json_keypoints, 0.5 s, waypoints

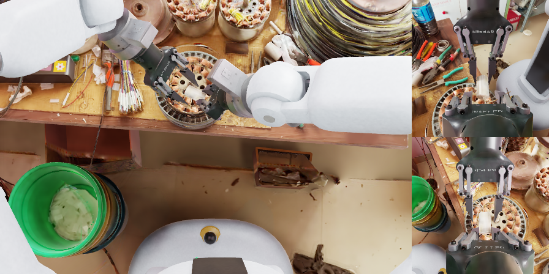R 421 22 566, 25 42 -88, 86 -51 0, 23. L 432 45 563, -32 -55 -77, -87 50 1, 45. Camera 142 16 1583, 19 0 -98, -2 -100 0
{"right": {"points": [391.9, -27.9, 671.4, 402.8, 33.0, 566.3, 440.1, 10.9, 566.4]}, "left": {"points": [470.9, 110.9, 654.7, 403.9, 60.9, 562.7, 460.1, 28.4, 562.4]}}

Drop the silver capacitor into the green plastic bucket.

{"right": {"points": [390.6, -27.1, 671.4, 411.5, 27.9, 566.3, 428.8, 17.7, 566.3]}, "left": {"points": [469.9, 111.6, 654.3, 423.3, 49.3, 562.5, 440.7, 39.5, 562.4]}}
